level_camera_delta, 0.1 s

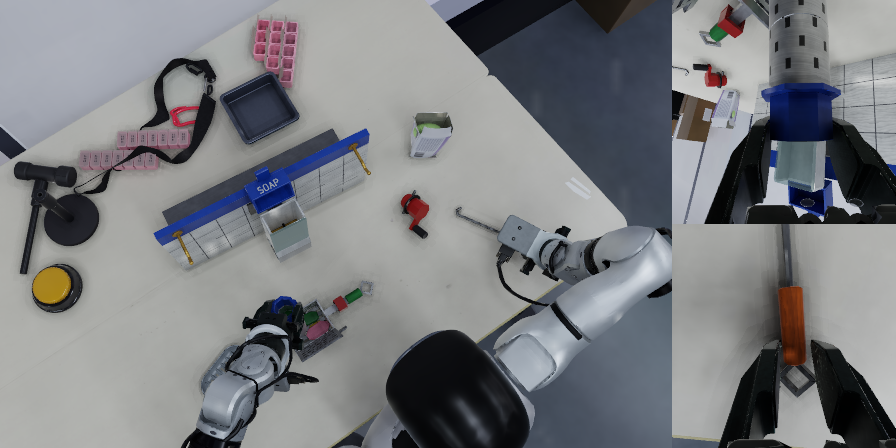R 341 1121 306, -11 91 41, 47 -31 83, 21. L -75 986 171, 16 72 67, -99 12 11, 37. Camera 1139, 0 96 29, 100 0 0

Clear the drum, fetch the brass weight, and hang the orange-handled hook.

R496502500501499499499 L500500500500500500463
